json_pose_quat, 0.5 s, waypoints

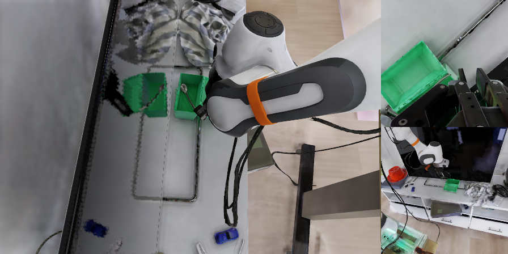R 599 -84 146, 20 10 -97, 52 83 19, 20. Camera 576 217 828, 8 -34 -94, -97 -23 1
{"arm": {"position": [0.599, -0.084, 0.146], "rotation": [0.084, 0.278, 0.954, 0.078], "gripper": 0.020}}

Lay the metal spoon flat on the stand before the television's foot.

{"arm": {"position": [0.635, -0.147, 0.123], "rotation": [0.034, 0.447, 0.893, 0.040]}}
